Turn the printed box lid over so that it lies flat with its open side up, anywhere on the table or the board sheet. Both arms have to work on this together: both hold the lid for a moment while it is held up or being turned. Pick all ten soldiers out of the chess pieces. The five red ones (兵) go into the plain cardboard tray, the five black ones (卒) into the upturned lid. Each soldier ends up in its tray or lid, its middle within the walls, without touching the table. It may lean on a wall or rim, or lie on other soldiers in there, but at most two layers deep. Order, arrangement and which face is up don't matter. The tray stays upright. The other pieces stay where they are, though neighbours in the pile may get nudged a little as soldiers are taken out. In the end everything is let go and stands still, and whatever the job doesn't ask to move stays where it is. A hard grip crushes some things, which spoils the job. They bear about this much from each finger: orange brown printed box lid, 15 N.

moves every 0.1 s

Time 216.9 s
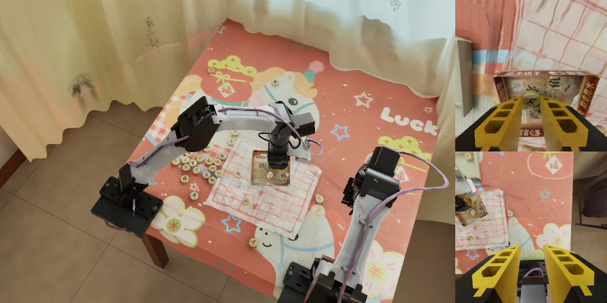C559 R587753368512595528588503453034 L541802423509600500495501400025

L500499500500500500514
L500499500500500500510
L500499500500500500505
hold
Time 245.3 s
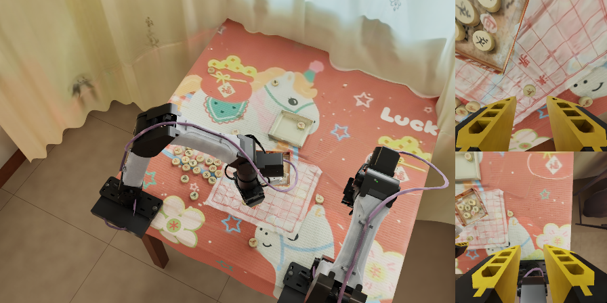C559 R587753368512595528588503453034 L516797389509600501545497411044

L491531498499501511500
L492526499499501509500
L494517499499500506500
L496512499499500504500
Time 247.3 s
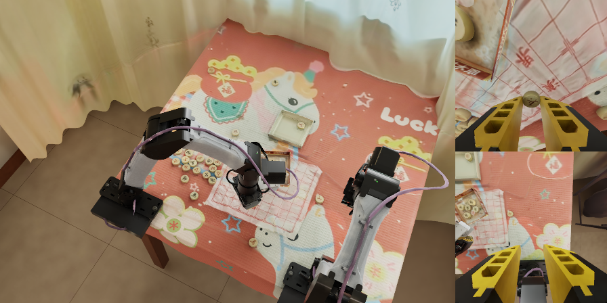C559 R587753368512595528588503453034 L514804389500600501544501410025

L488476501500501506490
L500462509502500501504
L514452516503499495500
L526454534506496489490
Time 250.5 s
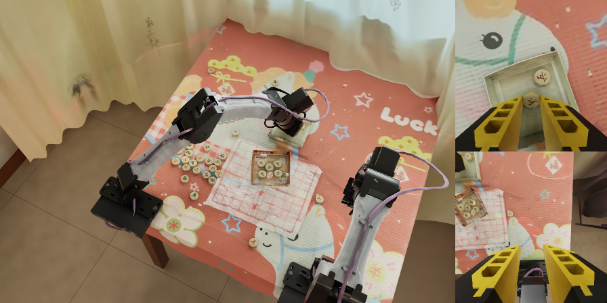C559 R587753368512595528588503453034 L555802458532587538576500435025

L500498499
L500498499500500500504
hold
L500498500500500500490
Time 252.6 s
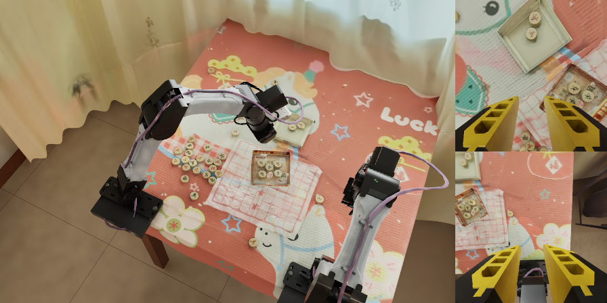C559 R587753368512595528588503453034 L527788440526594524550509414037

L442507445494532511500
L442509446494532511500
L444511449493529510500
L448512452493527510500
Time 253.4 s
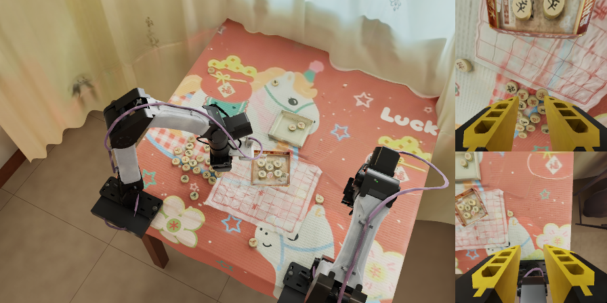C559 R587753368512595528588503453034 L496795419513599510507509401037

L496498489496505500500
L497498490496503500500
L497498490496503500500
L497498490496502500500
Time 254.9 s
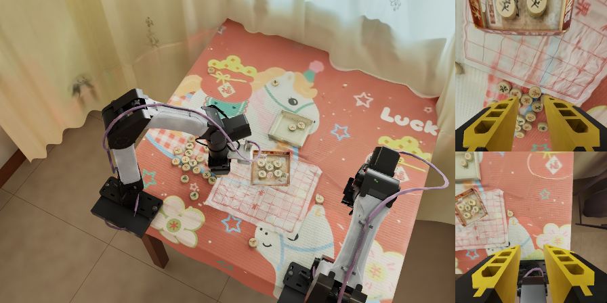C559 R587753368512595528588503453034 L496795415512599504502504400037

L494523495495501508500
L496518497497500506500
L498511499498500504500
L499507500
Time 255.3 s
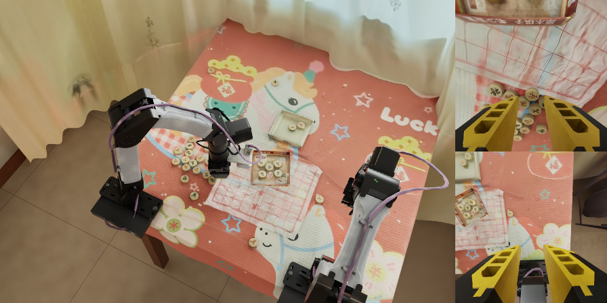C559 R587753368512595528588503453034 L495799414508600501501501400037

L500506500
L499506500
L499506500
L500505500
L501503500
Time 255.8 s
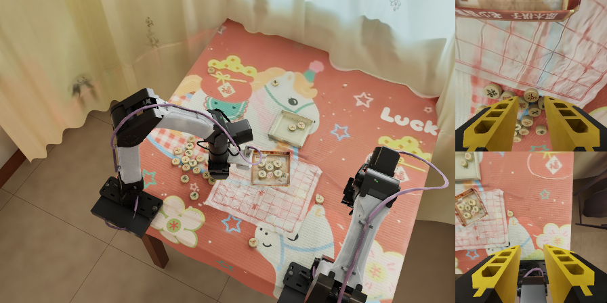C559 R587753368512595528588503453034 L494800414506600500501500400037

hold
L502499501
L502499501
L502499501
L502499501
L502499501
L502499501
L502499501
L502499501
hold
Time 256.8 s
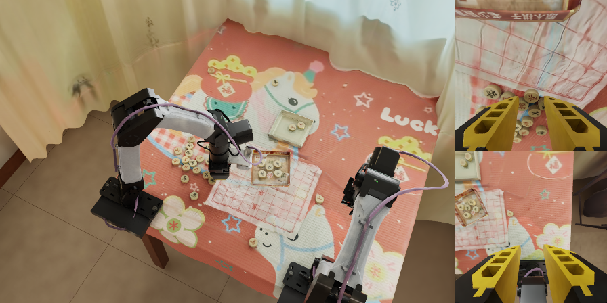C559 R587753368512595528588503453034 L494801414506600500501500400037

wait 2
L499504500500500501500
L498509500499500503500
L497511499499500504500
L496511499499500504500
L498506499
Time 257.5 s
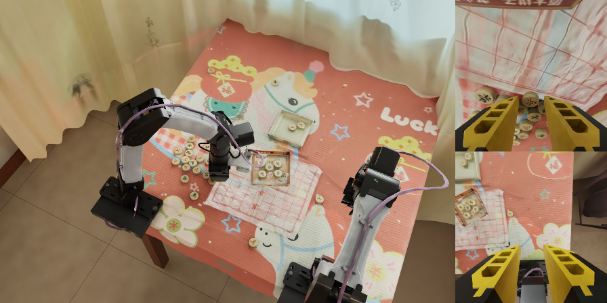C559 R587753368512595528588503453034 L493804414501600498501498400037

L499502500
hold
hold
L500500501500500500480
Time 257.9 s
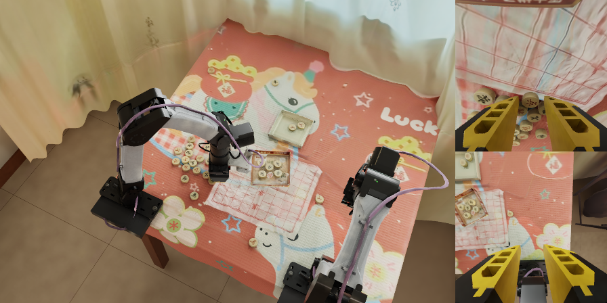C559 R587753368512595528588503453034 L493804414501600498501498400033

L500500501500500500480
L500500501500500500489
L500500500500500500494
L500500500500500500494
L500500500500500500494
L494489498499500502504
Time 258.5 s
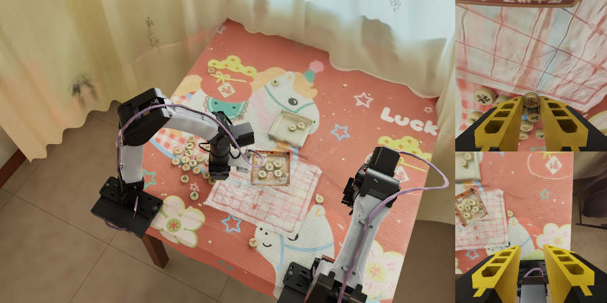C559 R587753368512595528588503453034 L493804414501600498501498400025

L488478496499500505500
L500465503501495502500
L514455511503490497500
L531456522507479491500
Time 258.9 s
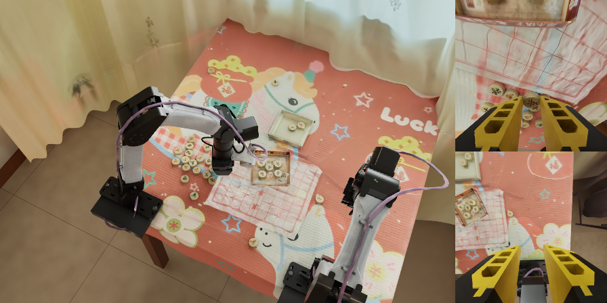C559 R587753368512595528588503453034 L498796415503600499504499400025

L539462529509470488500
L545472537510463487500
L551480543511458488500
L557489548511456488500
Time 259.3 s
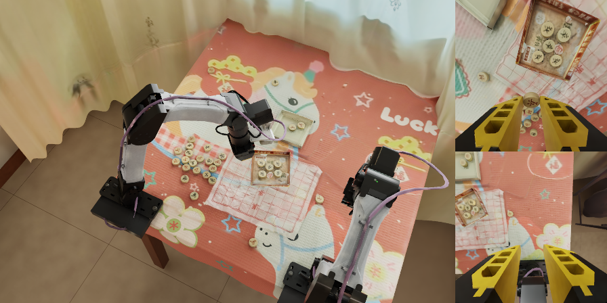C559 R587753368512595528588503453034 L515786424516598510535504406025

L560492551512454486500
L561495552512454485500
L561496552513454484500
L566498549513458483500
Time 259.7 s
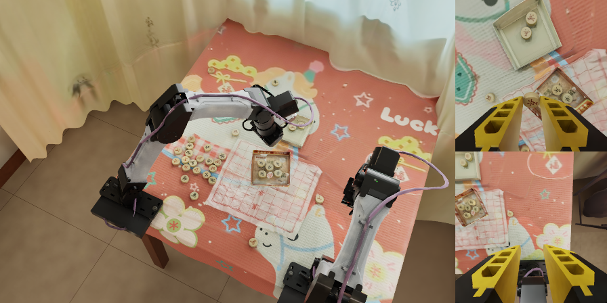C559 R587753368512595528588503453034 L536786438522594528570505428025

L568501546513462482500
L555514539510472485500
L540526531508480489500
L516536522505487496500
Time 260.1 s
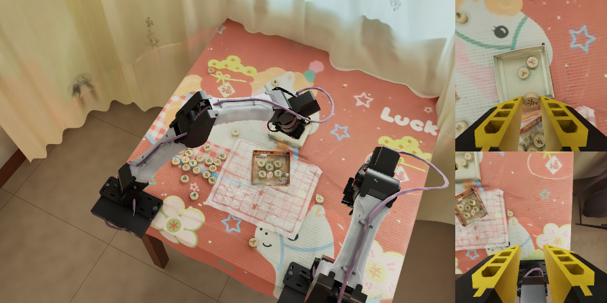C559 R587753368512595528588503453034 L554792447526588540585499447025

L505539517504491500500
L501526513504494500500
L501515513504495499490
L499508512504495499504
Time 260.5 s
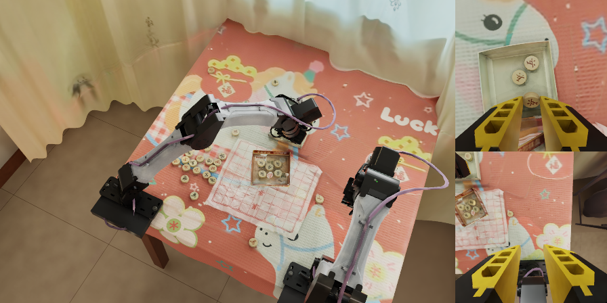C559 R587753368512595528588503453034 L556800448525588541586499449025

L497506511503495500500
L495507510503495501500
L495507510503495501500
L495506510503496501500
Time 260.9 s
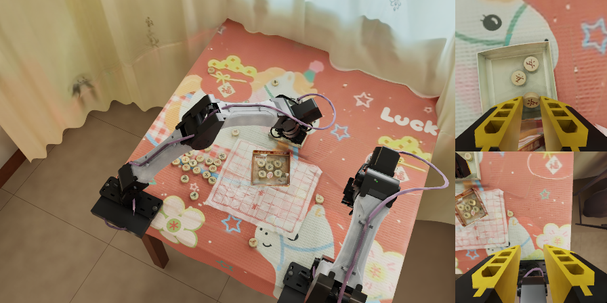C559 R587753368512595528588503453034 L557800449525588541587499450025

L495505510503496501500
L496505509503496501500
L496504506502497501500
L497503503
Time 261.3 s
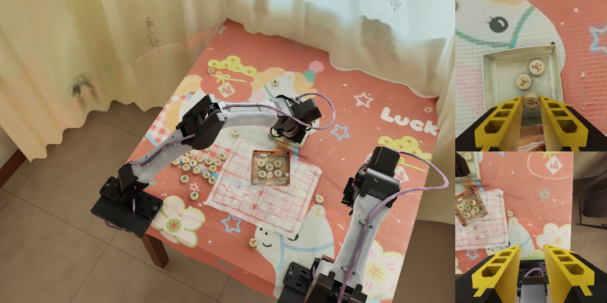C559 R587753368512595528588503453034 L556801451523587544588501453025

hold
hold
hold
hold
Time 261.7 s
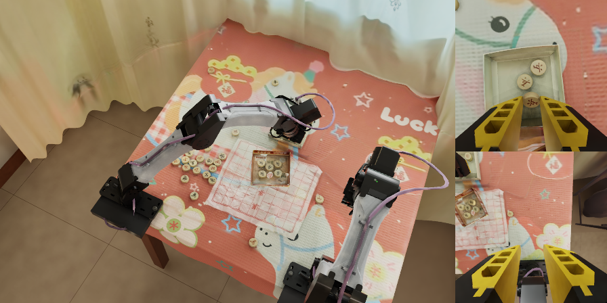C559 R587753368512595528588503453034 L555802451523587545588501453025

hold
hold
hold
L501499499500500500514
L501499499500500500510
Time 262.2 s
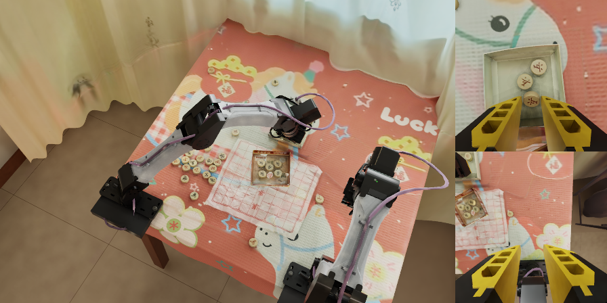C559 R587753368512595528588503453034 L555802451522587545588501453028

L501499500500500500505
hold
hold
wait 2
L497487496499501501500
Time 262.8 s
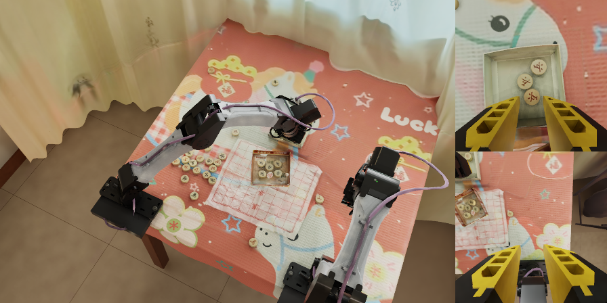C559 R587753368512595528588503453034 L555802451522587544588501453034

L493474492499501502500
L492457488499505500510
L493439483500509497510
L475439479498516498506
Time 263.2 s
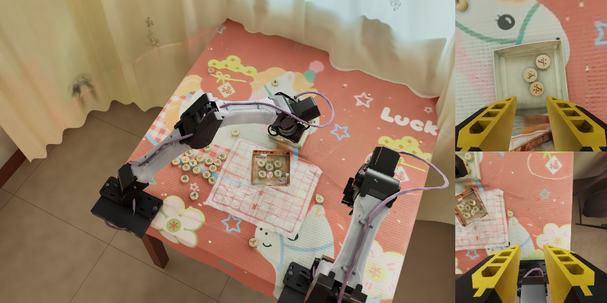C559 R587753368512595528588503453034 L551796449520588543587504451043

L455449475496522501500
L435470471494526506500
L429485473493528507500
L426495476492528507500
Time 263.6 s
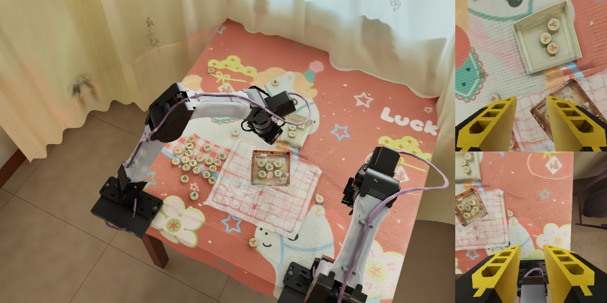C559 R587753368512595528588503453034 L528789441518593532575509434043

L427497476492529506500
L429500475492530504500
L430503474492530504500
L433506475493528504500
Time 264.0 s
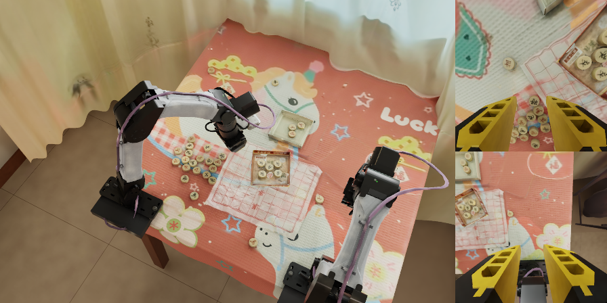C559 R587753368512595528588503453034 L504791436514597521559509420043

L437508476493526504500
L447508479494521502500
L455506482494516501500
L474502487496512499500
